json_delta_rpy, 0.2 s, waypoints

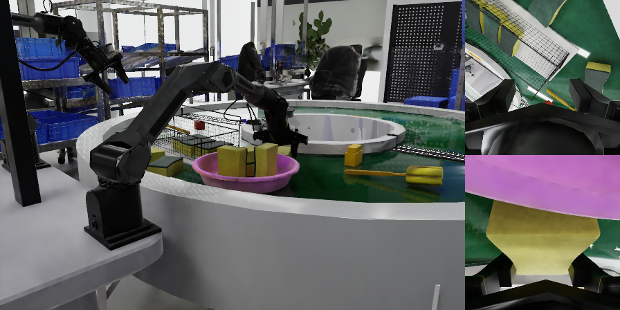R 610 -177 25, 57 28 -77, -44 90 0, 52. L 295 277 218, 54 -21 -82, -36 81 -45, 68. Camera -315 -960 327, 65 72 -25, 74 -67 0

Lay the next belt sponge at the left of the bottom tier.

{"right": {"position": {"x": 0.1, "y": 0.7, "z": 2.3}, "rotation": {"roll": 0.0, "pitch": -0.2, "yaw": -0.1}, "grip": 0.42}, "left": {"position": {"x": 1.5, "y": -1.3, "z": 0.0}, "rotation": {"roll": 0.1, "pitch": -0.3, "yaw": -0.1}, "grip": 0.83}}
